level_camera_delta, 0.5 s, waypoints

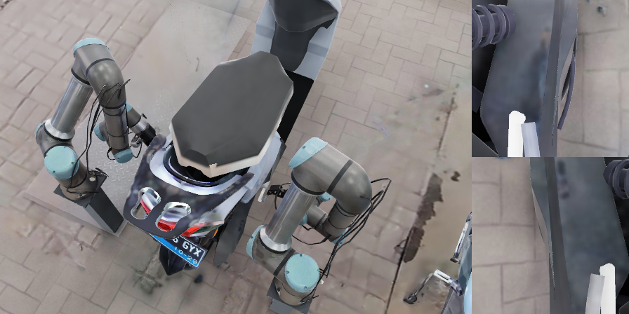R 175 1635 670, -53 81 24, -73 -58 35, 88. L -330 1632 905, 53 81 -25, -74 58 34, 88. Camera 2066, 0 88 47, 100 0 0

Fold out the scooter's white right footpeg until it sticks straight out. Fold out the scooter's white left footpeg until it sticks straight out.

R464521490501501500500 L516523468500501500500
